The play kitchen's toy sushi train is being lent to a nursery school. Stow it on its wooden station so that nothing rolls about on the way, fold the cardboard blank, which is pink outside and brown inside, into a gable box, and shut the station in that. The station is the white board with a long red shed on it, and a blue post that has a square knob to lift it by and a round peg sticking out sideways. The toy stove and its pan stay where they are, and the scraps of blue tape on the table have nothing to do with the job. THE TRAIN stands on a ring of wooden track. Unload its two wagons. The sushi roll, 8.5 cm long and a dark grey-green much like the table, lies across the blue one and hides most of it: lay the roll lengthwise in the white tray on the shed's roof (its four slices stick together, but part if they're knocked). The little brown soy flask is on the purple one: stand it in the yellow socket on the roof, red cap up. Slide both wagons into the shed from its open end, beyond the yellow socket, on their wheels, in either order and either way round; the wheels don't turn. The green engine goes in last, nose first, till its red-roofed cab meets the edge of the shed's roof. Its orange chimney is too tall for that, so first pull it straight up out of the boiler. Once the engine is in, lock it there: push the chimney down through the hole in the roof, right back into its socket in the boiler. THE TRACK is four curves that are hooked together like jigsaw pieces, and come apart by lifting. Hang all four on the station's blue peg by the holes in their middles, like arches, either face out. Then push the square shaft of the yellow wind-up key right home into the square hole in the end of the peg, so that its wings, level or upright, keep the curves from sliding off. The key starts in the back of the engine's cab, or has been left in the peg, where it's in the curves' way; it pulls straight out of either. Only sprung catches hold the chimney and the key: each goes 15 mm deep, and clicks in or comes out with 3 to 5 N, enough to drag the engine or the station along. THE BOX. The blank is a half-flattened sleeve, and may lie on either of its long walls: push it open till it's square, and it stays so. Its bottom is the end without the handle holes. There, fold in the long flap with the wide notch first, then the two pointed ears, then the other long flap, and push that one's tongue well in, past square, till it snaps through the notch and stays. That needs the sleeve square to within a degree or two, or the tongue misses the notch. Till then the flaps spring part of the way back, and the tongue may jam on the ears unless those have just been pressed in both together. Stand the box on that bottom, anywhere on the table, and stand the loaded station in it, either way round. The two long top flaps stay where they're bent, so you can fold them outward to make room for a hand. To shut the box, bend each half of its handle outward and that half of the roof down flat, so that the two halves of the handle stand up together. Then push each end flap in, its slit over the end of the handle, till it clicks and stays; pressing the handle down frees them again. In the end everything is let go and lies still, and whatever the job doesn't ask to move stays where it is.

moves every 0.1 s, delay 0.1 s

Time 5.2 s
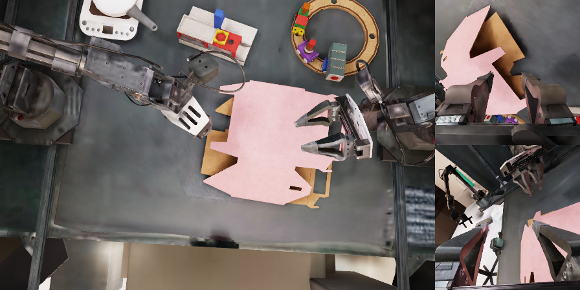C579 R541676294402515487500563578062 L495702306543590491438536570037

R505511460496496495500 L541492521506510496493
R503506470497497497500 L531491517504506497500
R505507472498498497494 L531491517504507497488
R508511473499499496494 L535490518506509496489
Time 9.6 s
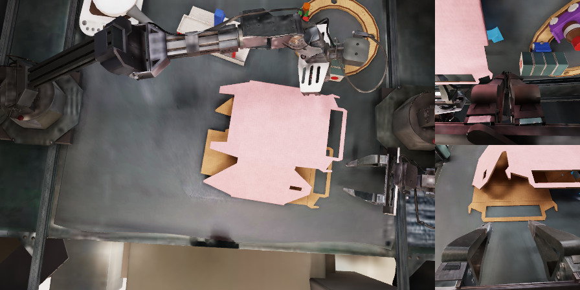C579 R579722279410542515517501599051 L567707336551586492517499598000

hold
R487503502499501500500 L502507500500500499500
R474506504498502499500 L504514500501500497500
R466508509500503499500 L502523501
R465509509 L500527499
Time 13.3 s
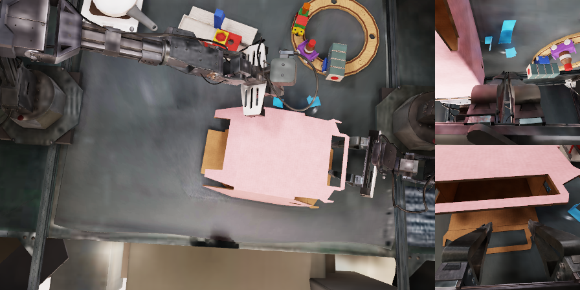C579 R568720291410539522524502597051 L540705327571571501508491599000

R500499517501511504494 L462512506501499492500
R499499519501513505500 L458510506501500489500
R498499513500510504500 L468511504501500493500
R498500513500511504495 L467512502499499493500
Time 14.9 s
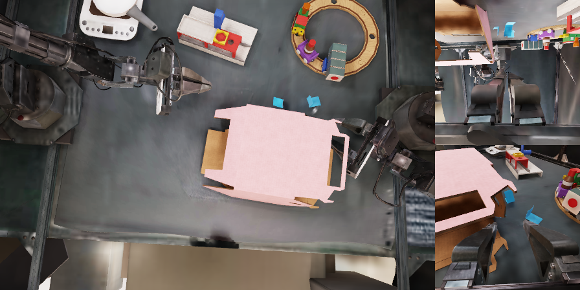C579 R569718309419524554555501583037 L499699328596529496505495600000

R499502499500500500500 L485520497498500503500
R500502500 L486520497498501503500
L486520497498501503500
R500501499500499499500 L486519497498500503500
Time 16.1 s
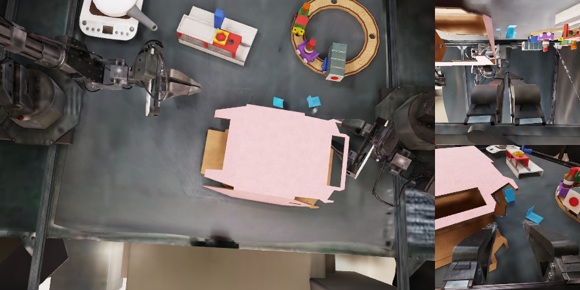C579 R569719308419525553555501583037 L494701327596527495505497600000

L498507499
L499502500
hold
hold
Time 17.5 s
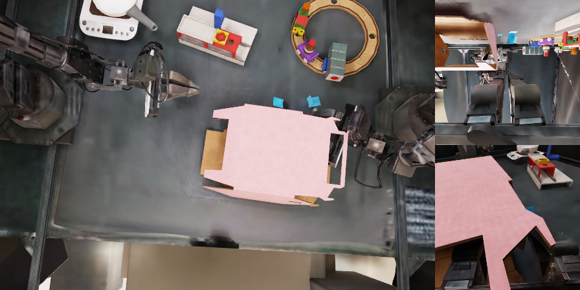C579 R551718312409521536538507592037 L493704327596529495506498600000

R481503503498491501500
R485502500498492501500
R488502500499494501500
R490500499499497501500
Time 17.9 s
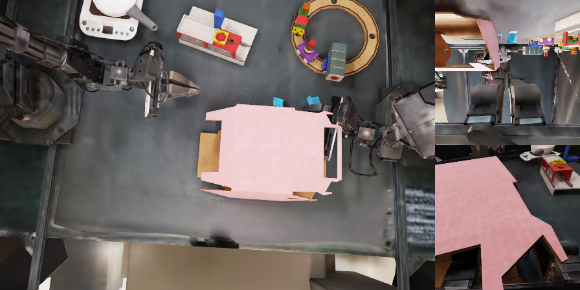C579 R545718313405520525527509596037 L493704327596529495506498600000

R491499498
R493498498
R494497499498500502500
R497499500499500501500
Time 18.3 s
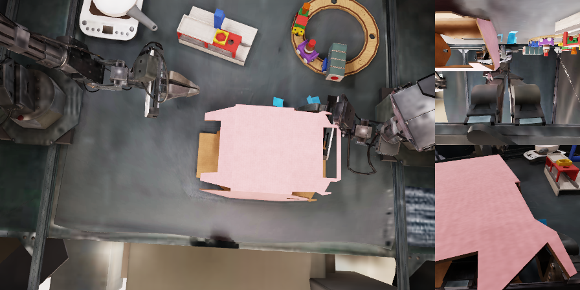C579 R544719313405521523525509596037 L493704327596529495506498600000

R500501500
R502503500500500499500
R501503500500500499464
R501502500500500500464
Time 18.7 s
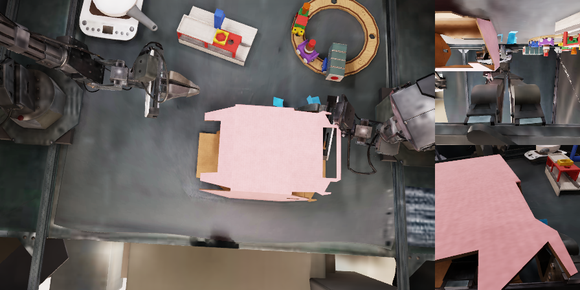C579 R544719313405521522525509596029 L493704327596529495506498600000

R500501501500500500479
hold
hold
hold
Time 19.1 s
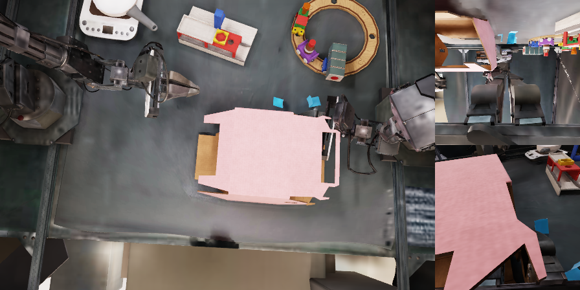C579 R544719312405521522524509597002 L493704327596529495506498600000

R500502501
R501503501
R500503501
R500503501
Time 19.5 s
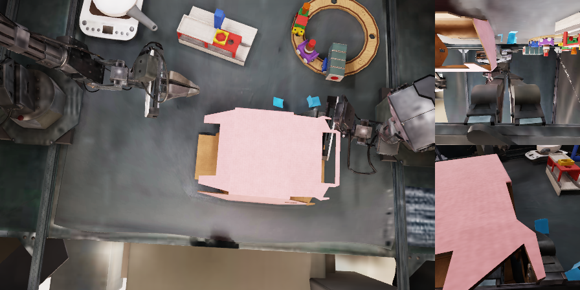C579 R544719312405521522524509597002 L493704327596529495506498600000

R501503501
R500503501
R500503501
R500502500
R500502500
R500502500
R500502500
R500502500
R500502500
R500502500
R500502500
R500502500
R500502500
R500502500500501499515
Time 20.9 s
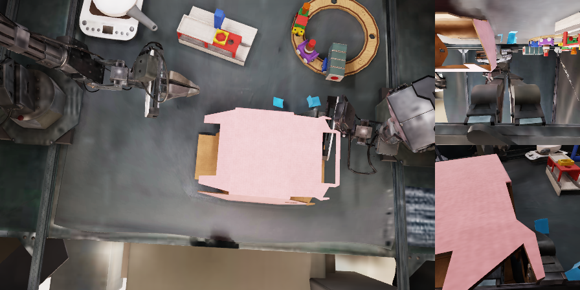C579 R544719312405520522524509597002 L493704327596529495506498600000

R501502500500501499515
R495499502501496501510
R490495502502491503500
R487495504502492503500
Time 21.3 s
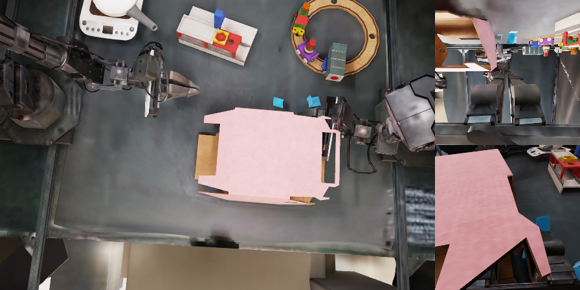C579 R544721312404522519521508597016 L493704327596529495506498600000

R486497500501493503500
R489497494500494503500
R490493496499498503500
R491491499499500504500
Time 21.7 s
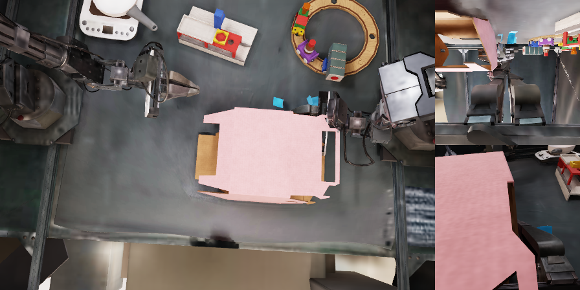C579 R540721313403521513515507599016 L493704327596529495506498600000

R492490501500501504500
R494491500500501504500
R496494499500500503500
R498497497500499501500
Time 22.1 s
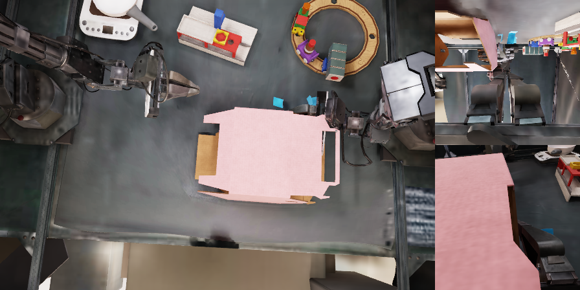C579 R539720314403520514515507599016 L493704327596529495506498600000

R499497496
R498496497500499502484
R498496497500499502484
R498496497
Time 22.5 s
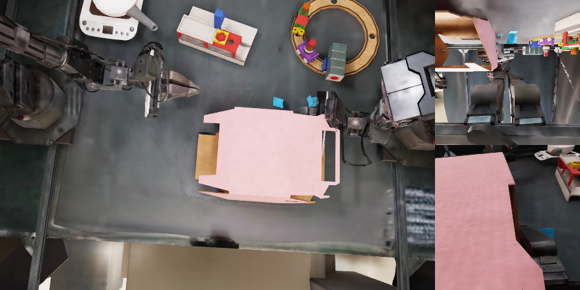C579 R539720314403521514515507599003 L493704327596529495506498600000

R499497498
R499497498
R499497498
R498499498
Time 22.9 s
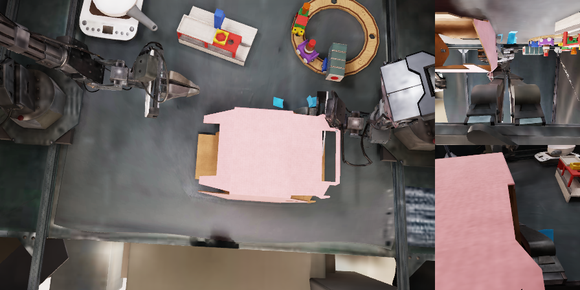C579 R539720313403520513515507599002 L493704327596529495506498600000

R498500498
R499500498
hold
hold
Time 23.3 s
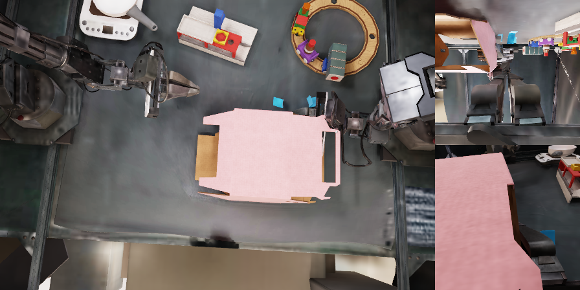C579 R539720313403519513514507599002 L493704327596529495506498600000

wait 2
R500500500503500500499 L498503485501497504500
R500500499505500500499 L496505471501495507500
R500500499505500500499 L496502467500498506500
L498497470498495505500
R500501500500500500499 L500493475497490504500
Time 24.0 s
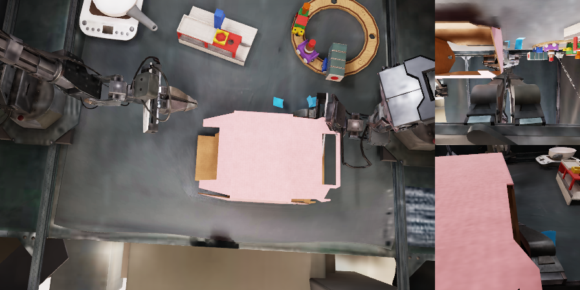C579 R539720312403519513514503599002 L491705319593536499502496600000

L501491466496490504500
L499492465496489505500
L509495478496490503500
L520495488496492500500
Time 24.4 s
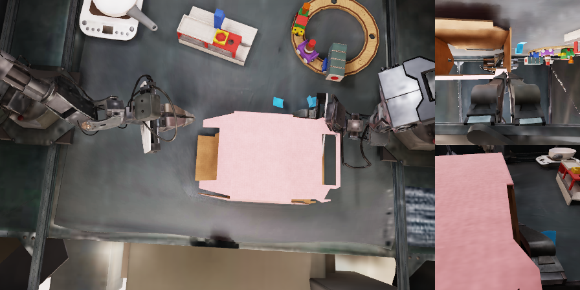C579 R539720312403519513514503599002 L490704309590542509491497600000

L526500500498495496500
L527502502500498492500
L522512501502500486500
L516521497503502482500
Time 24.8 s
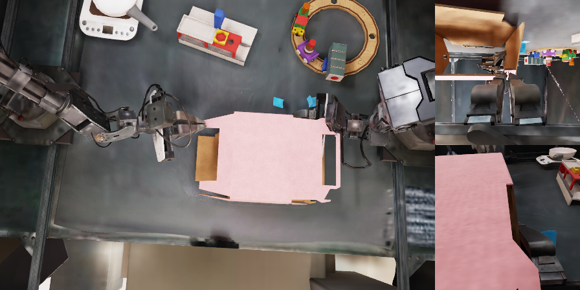C579 R539720312403519513514503599002 L497706307592538513486500599000

L520520497504502480500
L524517499504501479500
L529513502504500483500
L531512504505499487500
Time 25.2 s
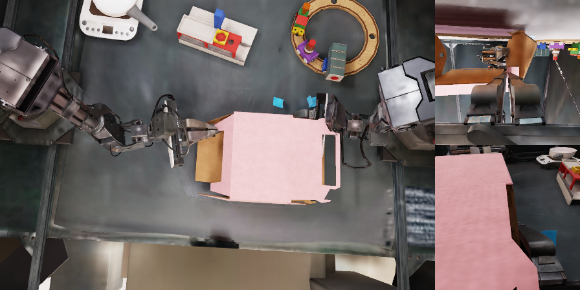C579 R539720312403519513514503599002 L505714306598516513487500599000

L533505504503498492500
L533499503501499496500
L508490504499501500500
L484483505498504501500
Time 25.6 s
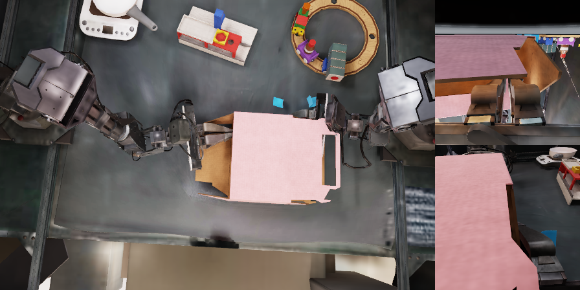C579 R539720312403519513514503599002 L514717306599508513487498599000

L479481505498503500500
L476482510498505500500
L471483516498508501500
L479485515499506500500
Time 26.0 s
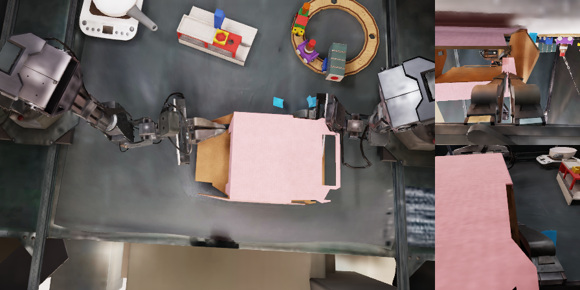C579 R539720312403519513514503599002 L507713308599511507493499600000

L488489521500510499500
L493491524500516498500
L498502527501518498500
L502511520502518498500
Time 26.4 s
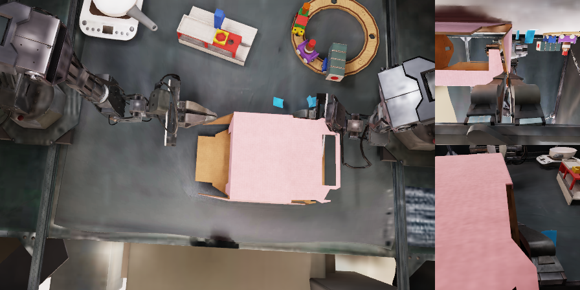C579 R539720312403519513514503599002 L503711316599511493507500600000

L504518494502515499500
L506519476501510500500
L507513465500501501500
L509507464500493501500
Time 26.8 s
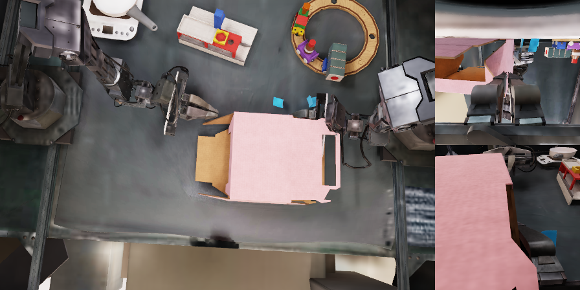C579 R539720312403519513514503599002 L504718316597512480520499598000

L515502468500489501500
L519502474500487501500
L526497488500491499500
L531492497499495496500
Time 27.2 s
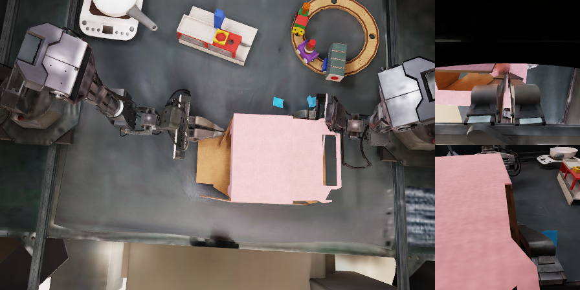C579 R539720312403519513513503599002 L509720305599514491509499600000

L512488498499498495500
L492487494499499495500
L483486489499500495500
L482487487499501496500
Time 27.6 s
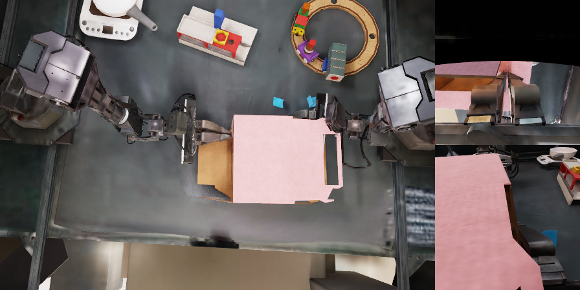C579 R539720312403519513514503599002 L511719304599511495505499600000

L483488490
L485490495
L488492497
L490493497
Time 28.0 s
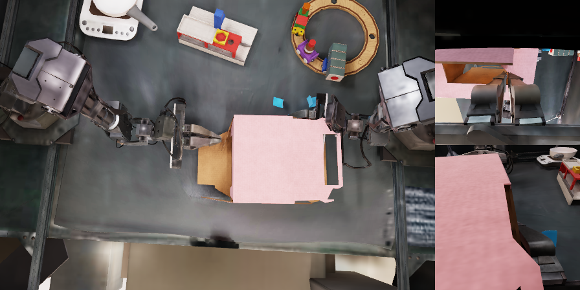C579 R539720312403519513514503599002 L506718302599509494506499600000

L490493496500500499500
L490493497
L491493497
L492493497
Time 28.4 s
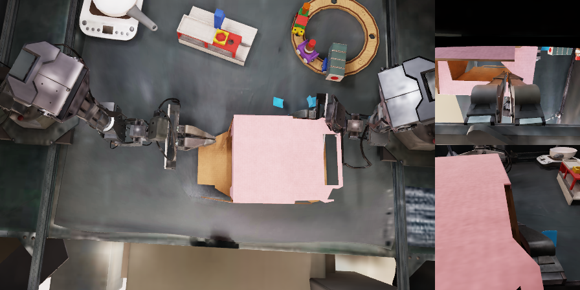C579 R539720312403519513514503599002 L502718301599510495506499600000

L495493498
L497493497
L498494498
L499493498
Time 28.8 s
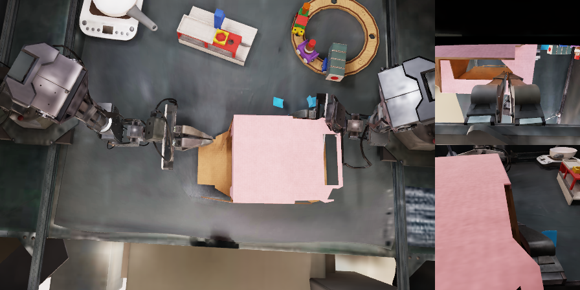C579 R539720312403519513514503599002 L501718301599509495505498600000

L499493498
L499493499
L499496499
L499497498
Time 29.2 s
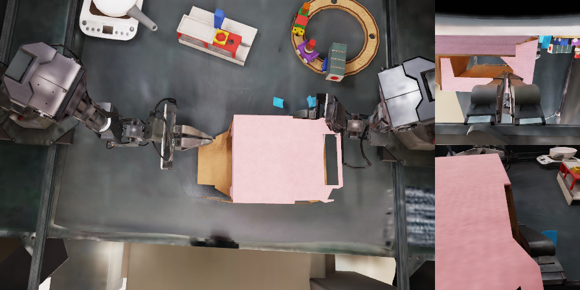C579 R539720312403519513514503599002 L501717301599509495505499600000

hold
hold
hold
hold
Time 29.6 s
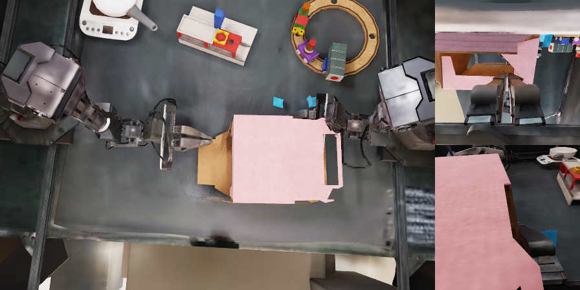C579 R539720312403519513514503599002 L501716300599508494506499600000

hold
L501498485501499501500
L502497471501497502500
L503496463
L504494461500498501500
L504492463499495501500
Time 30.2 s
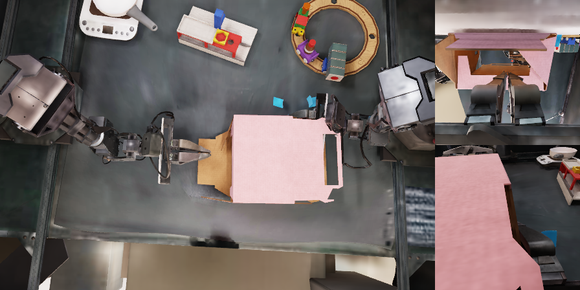C579 R539720312403519513514503599002 L500715291599510496504498600000

L503491461499495502500
L502493472499497501500
L503495473499496501500
L504495470500494501500
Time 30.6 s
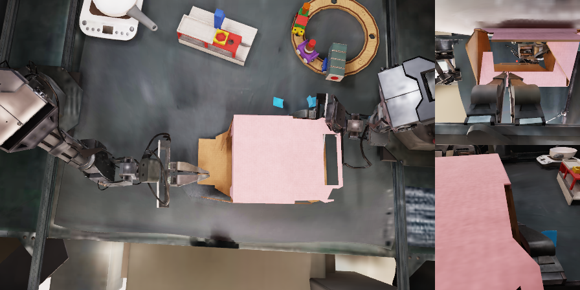C579 R539720312403519513514503599002 L499713280599512501499498600000

L502495462500496501500
L503498458499494500500
L506500461499490500500
L509509468498490499500
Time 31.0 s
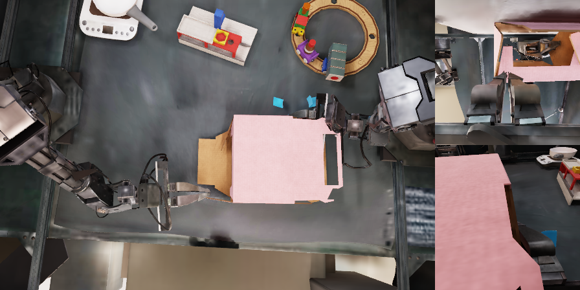C579 R539720312403519513514503599002 L500711268599512509492498600000

L511516476497493499500
L513522498498496499500
L513524515500499500500
L515513528500504500500
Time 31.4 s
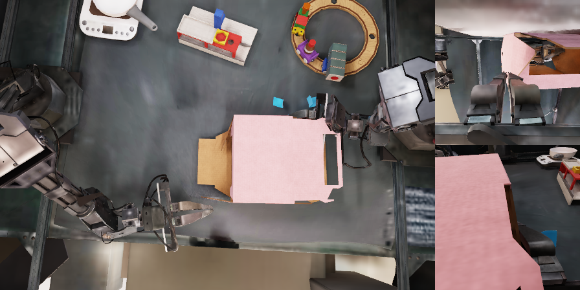C579 R539720312403519513514503599002 L501716261598512515485501599000

L517503535500508500500
L519500533501512501500
L522497527501513500500
L528497516501508499500
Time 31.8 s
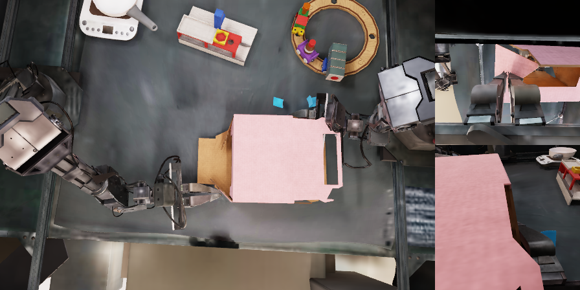C579 R539720312403519513514503599002 L507719271599512504496501600000

L531498508501503499500
L509495506
L486495509499500498500
L479494510
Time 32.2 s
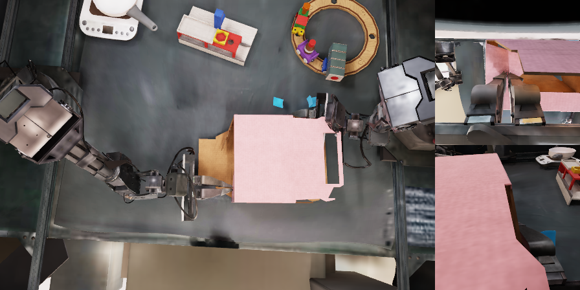C579 R539720312403519513514503599002 L512718274599512499501500600000

L474494511499500499500
L468498511500501502500
L471501511500501503500
L472502515500500506500
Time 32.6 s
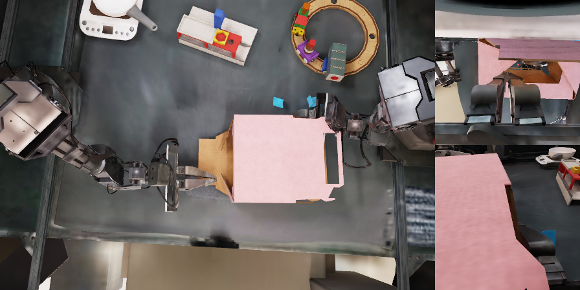C579 R539720312403519513514503599002 L502718278599513499501501600000

L470505520500500509500
L468506522500501511500
L475511524500501511500
L484514524500500510500
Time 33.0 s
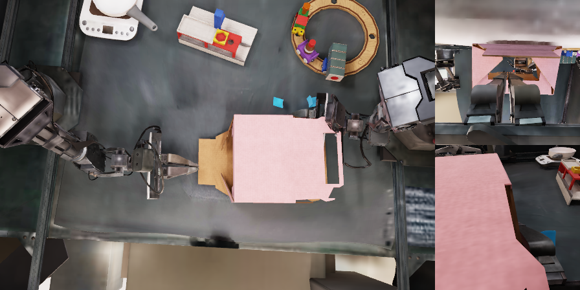C579 R539720312403519513514503599002 L491719285597523498502501600000

L491514524500499508500
L494512521500498507500
L496510515501499505500
L497509511501500504500
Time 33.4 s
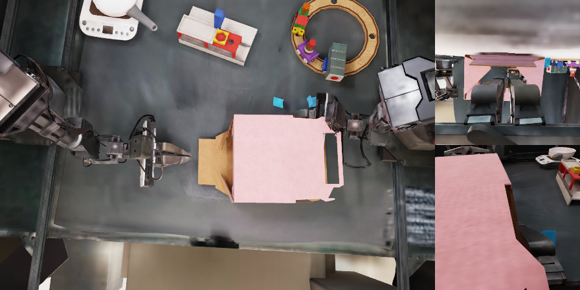C579 R539720312403519513514503599002 L488723292595531498502501600000

L499509511501500504500
L499510510501499504500
L499510509500499504500
L499510509500500504500
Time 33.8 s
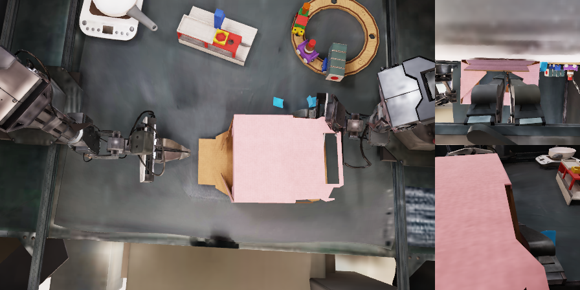C579 R539720312403519513514503599002 L487725294594534498502500600000

L499511510501500504500
L499510510501499504500
L499509507501499503500
L499507504
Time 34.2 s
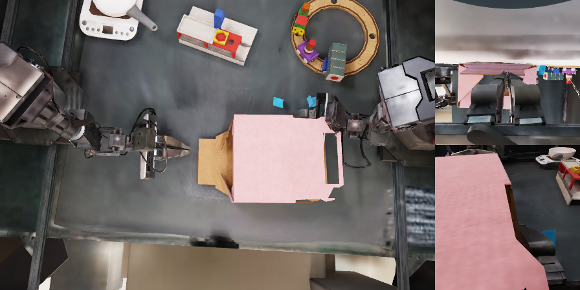C579 R539720312403519513514503599002 L487726296593537498503500600000

L499507504
L499507504
L499507504
L499505503
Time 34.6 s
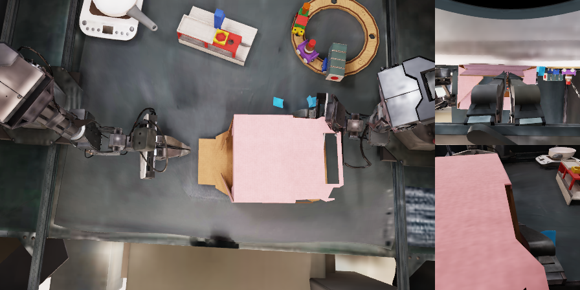C579 R539720312403519513514503599002 L487727297593538498502500600000

L500503503
L500502501
hold
hold
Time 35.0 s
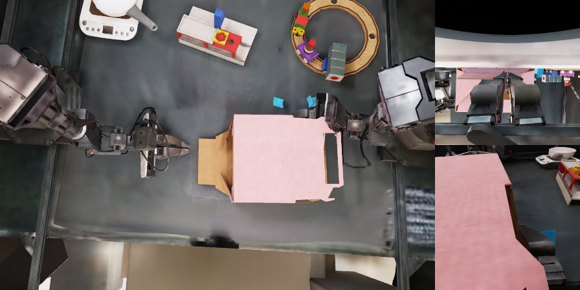C579 R539720312403519513514503599002 L487728297592539499502499600000

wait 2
R500500501498500500499
R500500502495500500499
R500500502495500500499
R499499503
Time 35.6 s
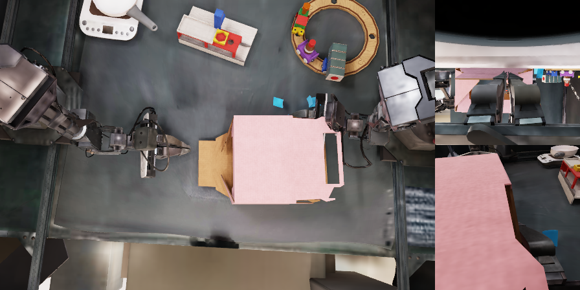C579 R539720312403519512513506599002 L487728297592539499502499600000

R500498502
R500498501
R500498502
R500498501
R500499501
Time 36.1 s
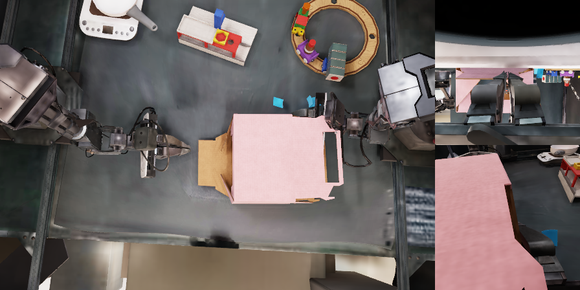C579 R539720312403519512513507599002 L487728297592539499502499600000

hold
hold
hold
L512499499
L524498498500499498500
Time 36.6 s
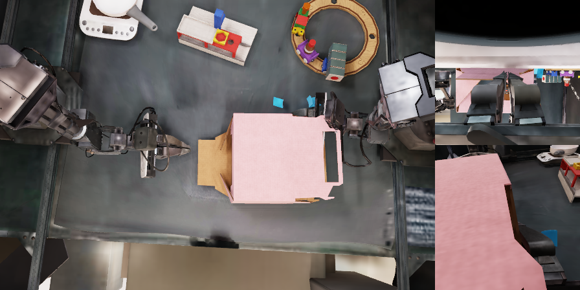C579 R539720312403519512514508599002 L487728297592539498502499600000

L529491499500499494500
L527485500500499491500
L524479500501499487500
L523476501501500485500
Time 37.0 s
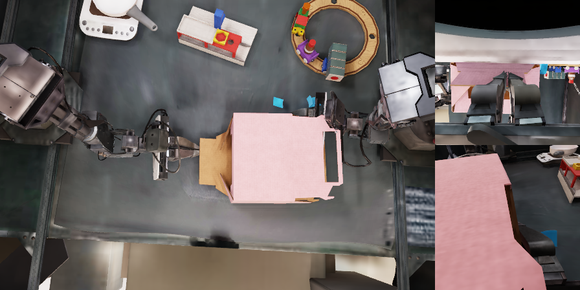C579 R539720313403519512514508599002 L496725296595532499501500600000

L523476502501500484500
L524478503501500484500
L526479504500499484500
L527481505500499485500
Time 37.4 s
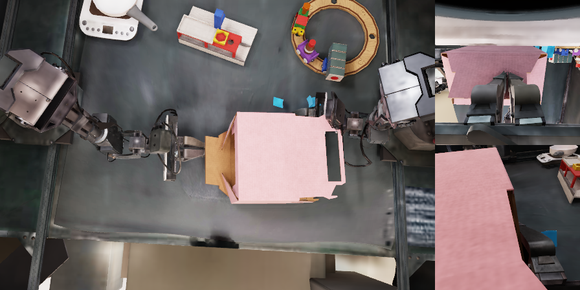C579 R539720313402519512514508599002 L503719295599516498502499600000

L526486505500499487500
L524492504500499489500
L524496504500499493500
L523499505500499496500
